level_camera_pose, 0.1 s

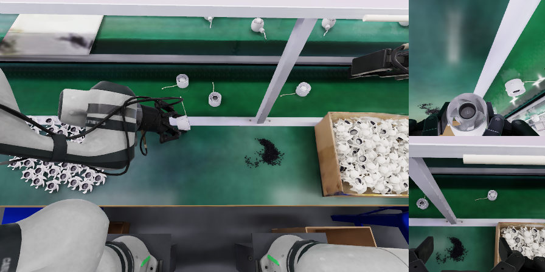R 330 304 278, 0 86 52, 100 1 -2, 89. L -65 625 337, 68 69 25, -19 -16 97, 53. Camera 720, 2 90 43, 100 -2 0
R582576319500586552600501498089 L484656334568569525481484597053

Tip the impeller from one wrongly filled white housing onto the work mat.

L483660334571565526471494595013
